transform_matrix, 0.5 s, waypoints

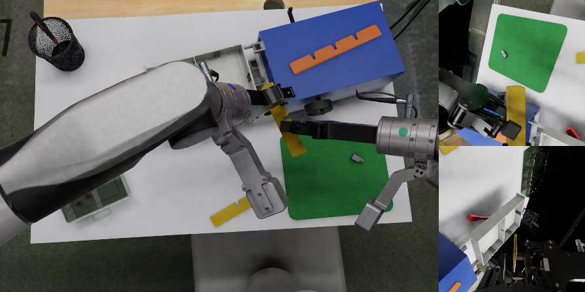R 339 13 193, 26 83 -49, -20 54 82, 28. L 376 45 195, 20 -54 -82, -29 77 -57, 25. Camera 204 146 816, 17 -1 -98, -6 -100 0
right matrix: -0.946 -0.201 0.256 0.339 0.110 0.540 0.834 0.013 -0.306 0.817 -0.489 0.193; gripper: 0.028
left matrix: -0.938 -0.286 0.196 0.376 -0.346 0.770 -0.536 0.045 0.002 -0.570 -0.821 0.195; gripper: 0.025

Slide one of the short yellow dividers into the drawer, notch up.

right matrix: -0.946 -0.201 0.256 0.339 0.111 0.540 0.834 0.013 -0.306 0.817 -0.489 0.193; gripper: 0.000
left matrix: -0.938 -0.287 0.196 0.376 -0.347 0.770 -0.535 0.045 0.003 -0.569 -0.822 0.196; gripper: 0.000
